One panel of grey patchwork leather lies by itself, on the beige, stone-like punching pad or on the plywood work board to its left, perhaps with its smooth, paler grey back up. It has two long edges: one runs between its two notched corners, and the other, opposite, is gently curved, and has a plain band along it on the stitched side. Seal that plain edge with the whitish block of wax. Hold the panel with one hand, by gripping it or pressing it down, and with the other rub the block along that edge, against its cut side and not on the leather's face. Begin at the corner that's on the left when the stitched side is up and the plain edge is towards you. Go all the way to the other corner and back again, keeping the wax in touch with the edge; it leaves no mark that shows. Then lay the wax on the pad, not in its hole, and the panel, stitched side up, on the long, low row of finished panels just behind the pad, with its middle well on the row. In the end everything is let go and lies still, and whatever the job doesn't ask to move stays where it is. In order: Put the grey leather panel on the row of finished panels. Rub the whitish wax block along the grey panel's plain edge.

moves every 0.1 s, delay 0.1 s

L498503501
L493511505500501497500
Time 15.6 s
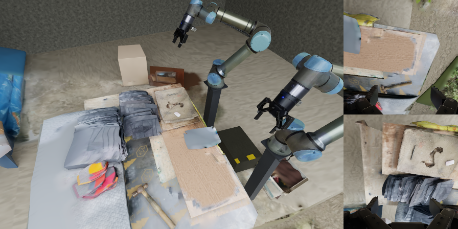C545 R503664595456588479540498408088 L593662391456587480541500409087

L485524511499502493500
L478538518498503489500
L474550525497503487500
L473560532495504485500
L473567539492506483500
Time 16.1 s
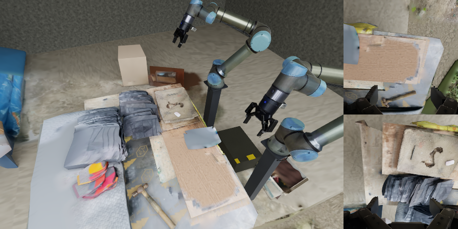C545 R503664595456588479540498408088 L585677399467592479537493407087

L476573545489507481500
L480575550486509481500
L486576553482510483500
L492575554478513485500
L499571553475514488500
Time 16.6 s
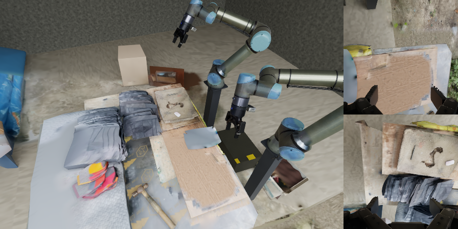C545 R503664595456588479540498408088 L576710420490592462519464409087

L504566551472517491500
L507559548471520495500
L509552545470522498500
L509543542471524502500
L509535540472526505500
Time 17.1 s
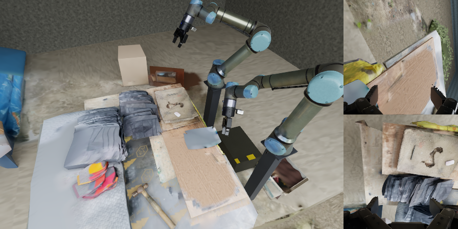C545 R503664595456588479540498408088 L578738443482568429489427433087

L508528537475528507500
L507522536477529509500
L506516535480529510500
L505511535482528511500
L504507533485527510500
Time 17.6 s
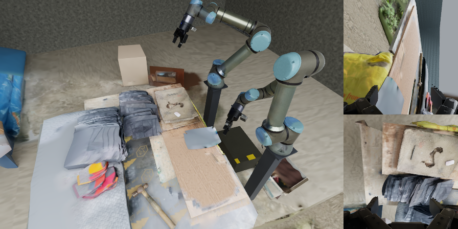C545 R503664595456588479540498408088 L581750460442534426480406473087

L504505530487525509500
L504503527490522507500
L503501523492517506500
L502500517495513505500
L502500510497508503500
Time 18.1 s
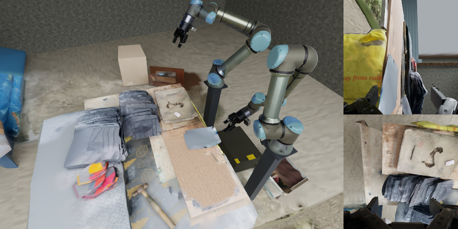C545 R503664595456588479540498408088 L583751472416513447487401496087

L501500504499504501500
hold
hold
hold
hold
L498506499500500500460
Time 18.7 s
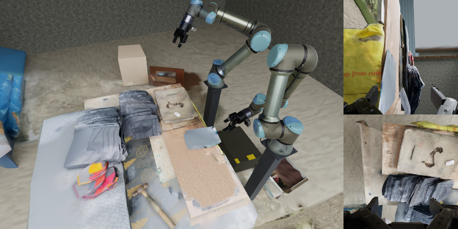C545 R503664595456588479540498408088 L583751474413511451488401499087

L496511497500500500460
L494515496499501500460
L494514496499501500462
L494515496499501500477
L495514495500500500488
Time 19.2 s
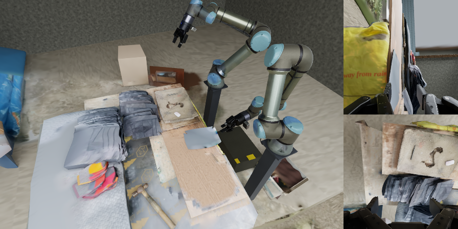C545 R503664595456588479540498408088 L581756473413511452488401499040

L495515495
L495514495499501500500
L492511495
L490507494
L489503494
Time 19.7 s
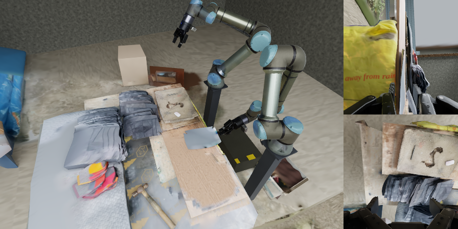C545 R503664595456588479540498408088 L578762471412510453488401500034

L489501494
L489500494
L489500494
L490499495
L491498495
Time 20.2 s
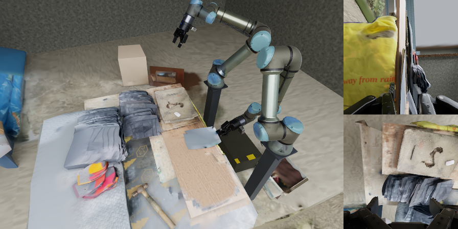C545 R503664595456588479540498408088 L573763468412510453488401500034

L492497495
L493497496
L496498498
L498499499
L500500500500500500466
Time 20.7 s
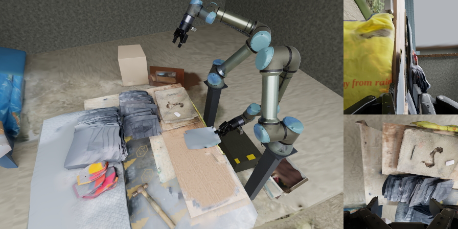C545 R503664595456588479540498408088 L570762467412510453488401500034

L500500500500500500466
L500499500500500500466
L500499500500500500481
L500498500500500500494
L500498500500500500495
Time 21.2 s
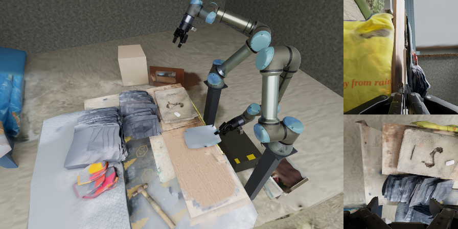C545 R503664595456588479540498408088 L570761466412510453488401500005

L500496500500500500495
L500494500
L500489500
L500486500
L500477500
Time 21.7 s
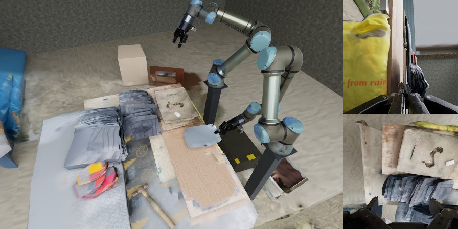C545 R503664595456588479540498408088 L570759467412510453488401500005

L500471500
L500461500
L500456500
L487454500495503500495
L475457500489507500495
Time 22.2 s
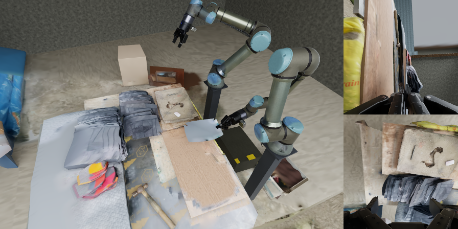C545 R503664595456588479540498408088 L570743466412510453488401501005

L467459498484509499495
L469459497483509499495
L471459495483508499495
L473460494483508499495
L476461492483508499495
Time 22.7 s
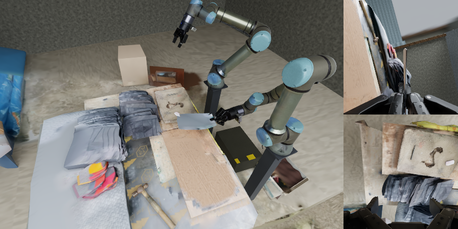C545 R503664595456588479540498408087 L557724465407501464489404527005

L477462491483508498495
L480463490484508498495
L482464488483507499495
L490477492489505499495
L496490497495502500495
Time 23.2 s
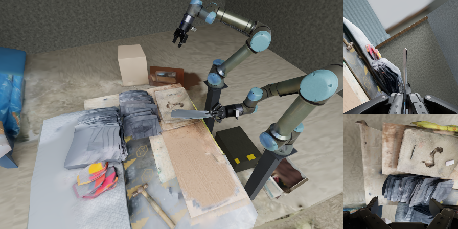C545 R503664595456588479540498408087 L547707460403495476492416553005

hold
hold
hold
hold
hold
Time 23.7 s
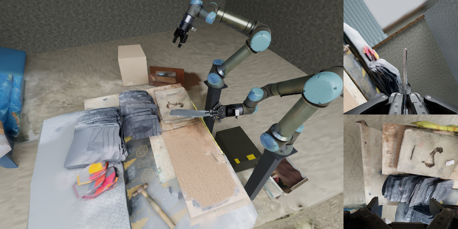C545 R503664595456588479540498408087 L547706460403494477492417555005

hold
R497503498501498500500
R490511491503490499500
R480524481507480497500
R472538467510469495500
R467552452514461495500
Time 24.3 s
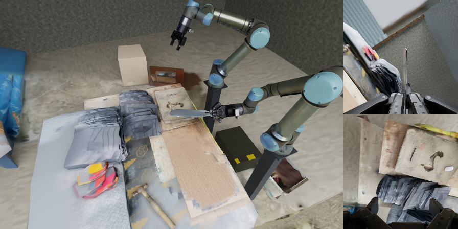C545 R498669591462590477554502416087 L547706460403494477492417555005

R467566435515453495500
R473580419516448496500
R484591407517444496500
R500599399517443496500
R516603398516444497500
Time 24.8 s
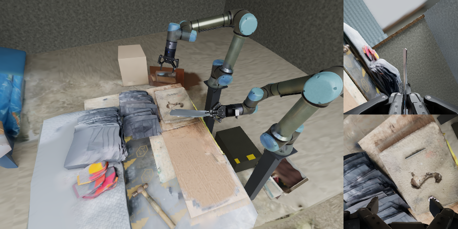C545 R487703557486597481598510481087 L547706460403494477492417555005

R530601403514447497500
R540595415513451498500
R543583431512458498500
R538563450509468499500
R525539470505481499500
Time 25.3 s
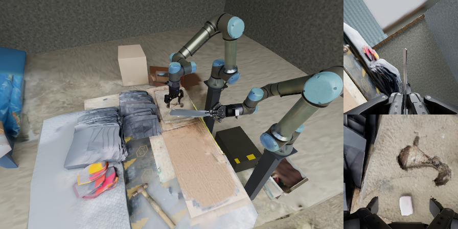C545 R502746518499600497582502557087 L547706460403494477492417555005

R511517487502492500500
R502504496
hold
hold
hold
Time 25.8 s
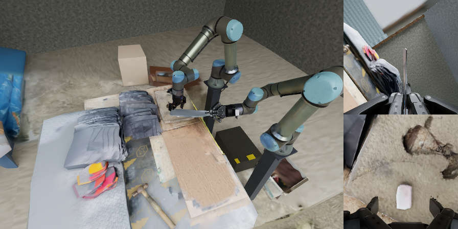C545 R506753512500600500575500566087 L547706460403494477492417555005

hold
L499500499
L497501498497501499495
L493502497493503499495
L490502495489505499495
L489504493486506499495
L489506491483507498495
L489508490480509498495
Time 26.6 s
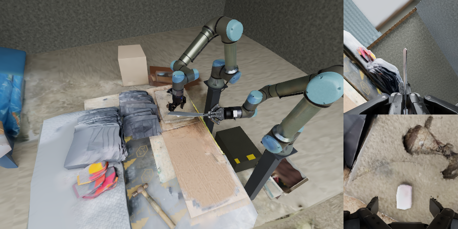C545 R506753512500600500575500566087 L543707458402493484495426567005

L491510489478510498495
L494513488477510498495
L497515488477510498495
L500517487477511498495
L504519487477512498495
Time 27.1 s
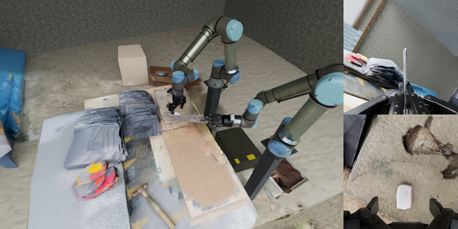C545 R506753512500600500575500566087 L540713453400494503505454589005

L509520487477512498495
L512520488478511499495
L515519489480511499495
L517518491483510500495
L518516492485509500495
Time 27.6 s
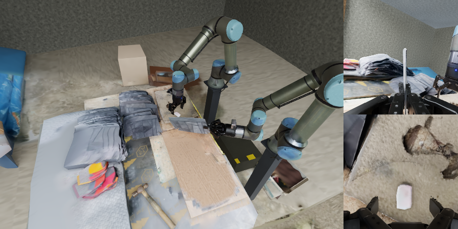C545 R506753512500600500575500566087 L545722448402500522522486597005

L517514494487508501495
L514511495490507500495
L512509496493506500495
L507505498496503500495
L503502499
